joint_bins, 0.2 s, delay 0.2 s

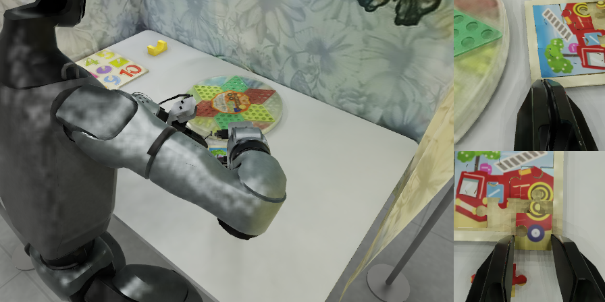R joints -35 -71 41 -23 67 43 -1, 249 -153 25, 41 34 -84, 64 -77 0, 28. L joints -21 14 -24 -14 6 44 -34, 274 -22 14, 45 -69 -56, -84 -55 -1, 0. Camera -156 -451 579, 55 46 -70, 64 -77 0

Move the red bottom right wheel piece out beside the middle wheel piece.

142 120 127 131 123 111 134 70 128 128 128 128 128 128 128 0
